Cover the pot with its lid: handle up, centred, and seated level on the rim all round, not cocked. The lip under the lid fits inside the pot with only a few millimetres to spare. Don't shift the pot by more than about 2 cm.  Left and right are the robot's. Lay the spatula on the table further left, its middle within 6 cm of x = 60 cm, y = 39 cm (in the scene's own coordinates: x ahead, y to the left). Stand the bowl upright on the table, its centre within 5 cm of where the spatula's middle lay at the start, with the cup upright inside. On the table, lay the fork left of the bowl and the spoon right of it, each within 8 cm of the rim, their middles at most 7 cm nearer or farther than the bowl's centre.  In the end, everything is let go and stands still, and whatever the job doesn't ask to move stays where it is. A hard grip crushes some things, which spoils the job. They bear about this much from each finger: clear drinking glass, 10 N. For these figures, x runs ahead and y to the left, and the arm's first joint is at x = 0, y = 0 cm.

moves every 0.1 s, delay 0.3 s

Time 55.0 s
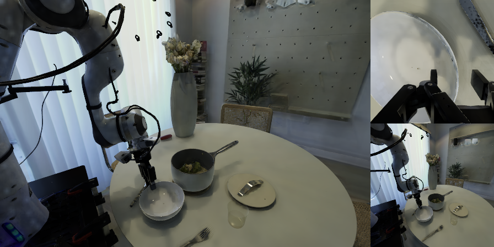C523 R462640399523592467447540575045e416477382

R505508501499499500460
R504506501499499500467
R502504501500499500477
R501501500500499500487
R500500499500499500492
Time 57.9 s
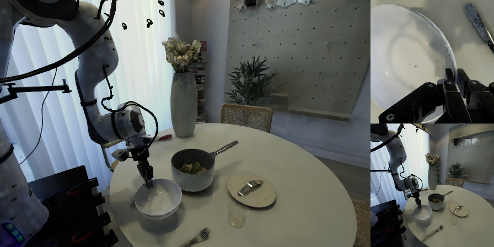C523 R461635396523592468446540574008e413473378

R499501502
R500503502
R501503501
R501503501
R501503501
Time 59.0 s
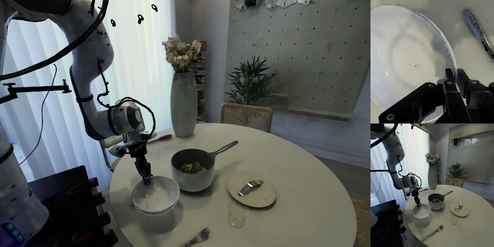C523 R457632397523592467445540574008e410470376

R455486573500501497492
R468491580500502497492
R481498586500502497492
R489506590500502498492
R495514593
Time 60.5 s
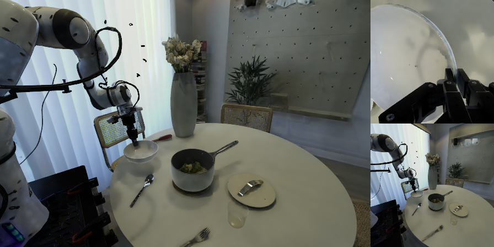C523 R428629469523592468445540574008e401488402

R505521507
R506519507501500497492
R506518507501500497492
R506518507501500497492
R506519507502500497492
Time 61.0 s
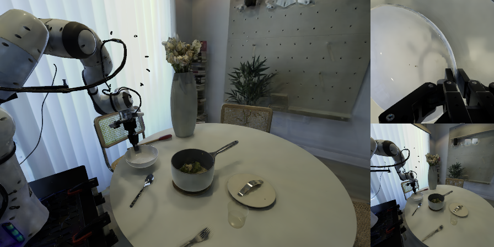C523 R427637470521592466445540573008e402494406

R506516507502500496492
R506514507502500496492
R507512507502500496524
R507511507502500496524
R507510507502500496523
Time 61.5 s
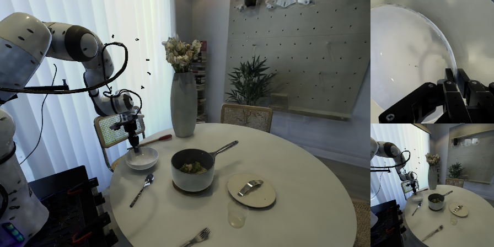C523 R427640470520591465445540573008e402496407

R507511505502500496514
R504512504502500497505
R502512503
R501509502
R501505502
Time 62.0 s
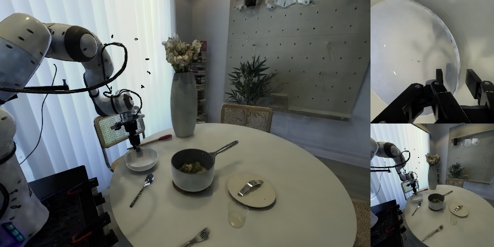C523 R428640471522591466446541573032e402497407

R501501502
R501498501
R500498500
R500498499
R499499498
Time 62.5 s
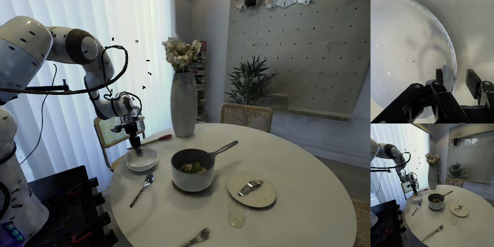C523 R429643472524591467446541574032e401499409

R499499498
R499499498
R499499498
R499499498
R499499498
R499499498
R499499498
R499499498
R499499498
R499498499
R500498499
R500498499
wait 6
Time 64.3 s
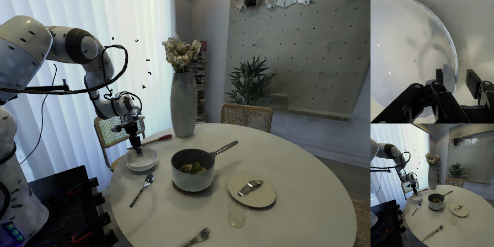C523 R429643471524591467446541574032e401499408

hold
R496488506
R493475510
R490460514
R488449515
R491451506
R495456498497501501500
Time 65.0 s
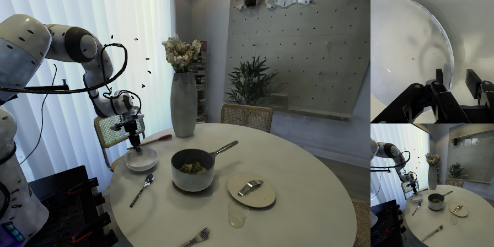C523 R428640474524592469446539574032e401497407

R504471479498501502510
R511483463499501504510
R522494441501502505507
R529500429503502506500
R534502420505502506500
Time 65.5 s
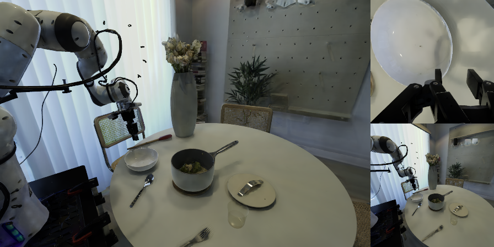C523 R427624476525592470447539575038e399488402

R536501417505501505500
R536499417506500504500
R535498419506500504500
R535497421506500504500
R536497422506500503500
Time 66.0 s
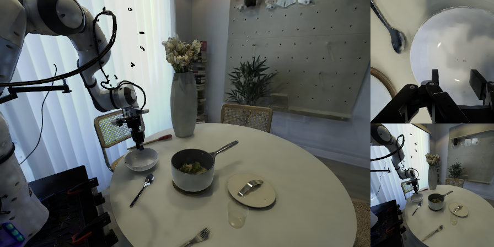C523 R438626454518594472448533578042e405479392

R538498424506499503500
R538498425506499503500
R539499426506500503500
R540499426506500502500
R542500426506500502500
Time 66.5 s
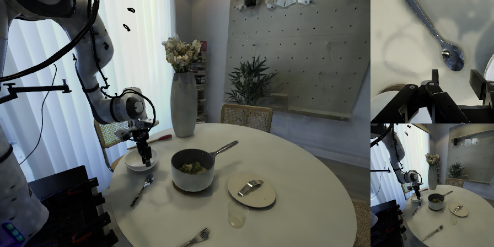C523 R454628420512597480448524582042e410470376

R543500426506499502500
R544500427506499503500
R545501427506500503500
R545502428506500503500
R544503429506500503500
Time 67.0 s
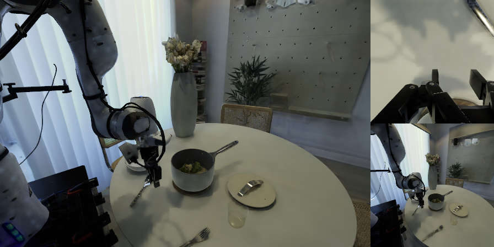C523 R467629393507599486449516584042e417468364

R544506431507500503500
R546509433507501503500
R545515443506500503500
R541522452506500504500
R532530469504500504500
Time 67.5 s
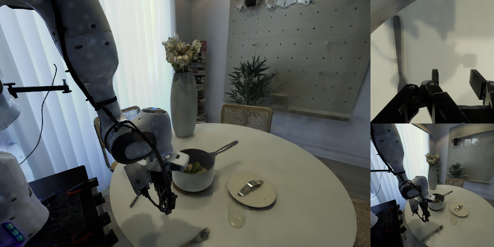C523 R482629360503600494450506586042e424469345

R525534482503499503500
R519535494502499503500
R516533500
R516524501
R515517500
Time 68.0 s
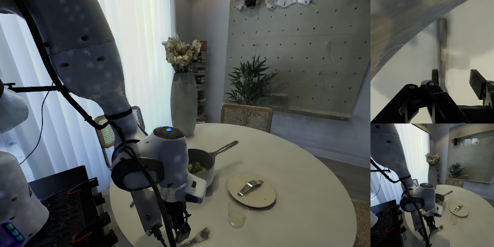C523 R491634343501600499451501587042e431474333

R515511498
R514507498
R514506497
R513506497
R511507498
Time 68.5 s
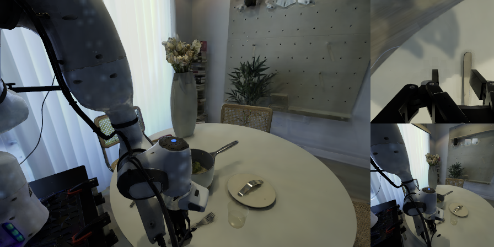C523 R492640344499600501451499587042e435479332

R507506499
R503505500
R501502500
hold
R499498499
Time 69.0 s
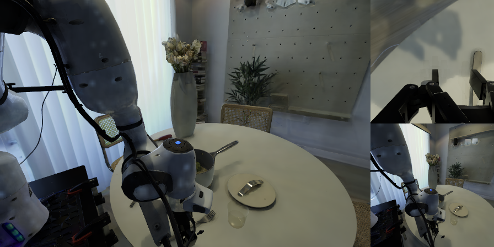C523 R495641343500600501450499587042e437480332

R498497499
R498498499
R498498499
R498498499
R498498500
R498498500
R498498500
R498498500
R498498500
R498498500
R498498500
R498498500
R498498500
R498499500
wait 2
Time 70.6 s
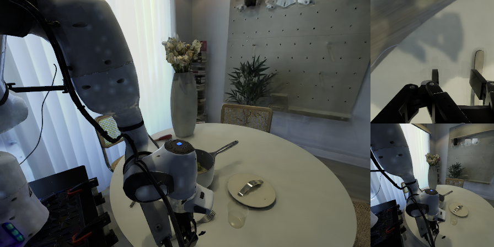C523 R496642343500600500450499587042e438481333

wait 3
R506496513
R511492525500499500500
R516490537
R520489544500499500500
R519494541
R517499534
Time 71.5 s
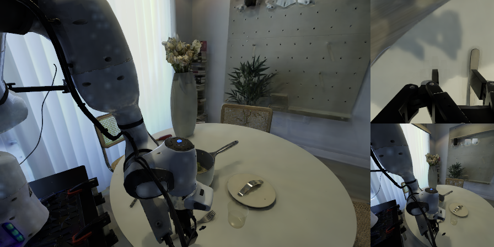C523 R496641346499600500449499586042e437480334

R513508522
R510516512
R508517506
R508516502
R509513501
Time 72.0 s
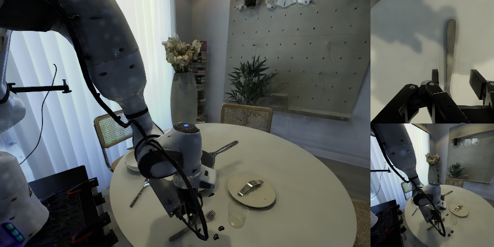C523 R500637359499600500447500585042e437479340

R509511501
R509510502
R508509502
R507509502
R505507501
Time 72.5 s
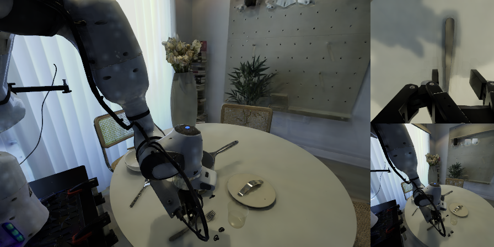C523 R500639360499600500447499585042e438481340

R503504501
R502501500
hold
R500498500
hold
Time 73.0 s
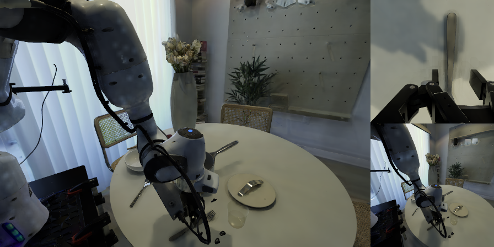C523 R502642360498600500449499586042e440483341

hold
R499498499
R498499499
R498499499
R498499500
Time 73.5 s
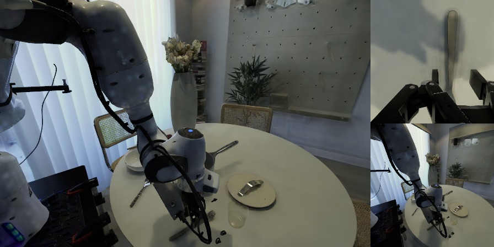C523 R502642360499600500449499586042e440484341

R498499500
R498499500
R498499500
R498498500
R499498500
R500498500
R500498500
R504503503
R508509505
R510514506
R511518506
R511521504
R510523503
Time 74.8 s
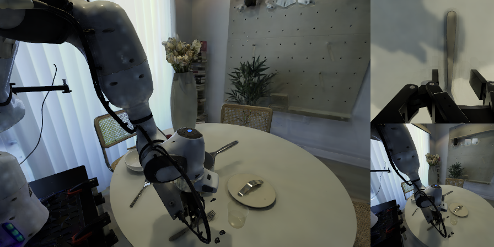C523 R502642361499600500449499586042e440484341

R509522502
R508521501
R508517501
R508514502
R508511502
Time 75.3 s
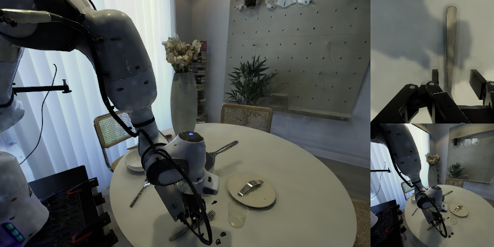C523 R503645362499600500449499586042e442486342

R507510502
R507509501500499500460
R507509501500499500460
R506509501500499500461
R504507501500500500471
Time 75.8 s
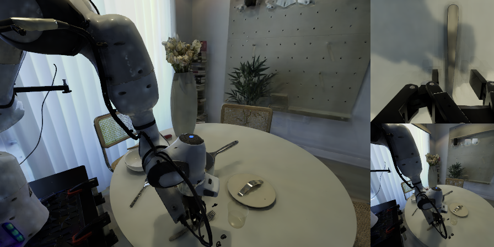C523 R503647362499600500449499586040e444488342

R502504500500500500481
R501501500500500500490
R499501500500500500491
R498501500500500500491
R498501500
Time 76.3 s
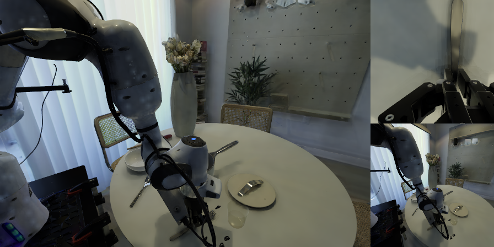C523 R505649362500600500448500586009e445490343

R498501500
R498501500
R498501500
R498501500
R498501500
R498497500
R498493500
R498489500
R498484500
R498473500
R498461500
R497463500
R493468499
R490476499
R489482499500500503491
R489485499500500503491
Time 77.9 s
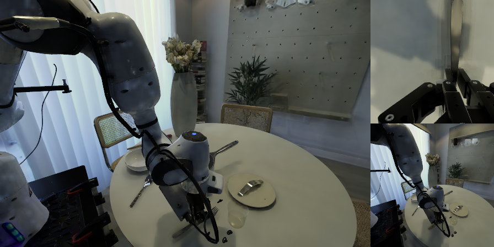C523 R507645363502600500448501585009e443487343

R490486500500500503491
R492486500
R495489500
R497494499
R499498500
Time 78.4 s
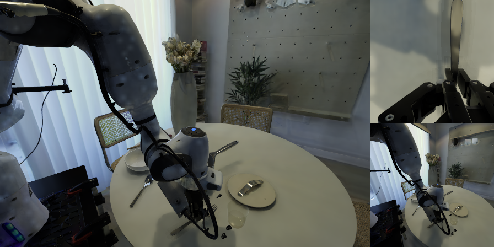C523 R506642362501600500448501585009e442485342

hold
R501503500
R502503500
R502503500
R502503500
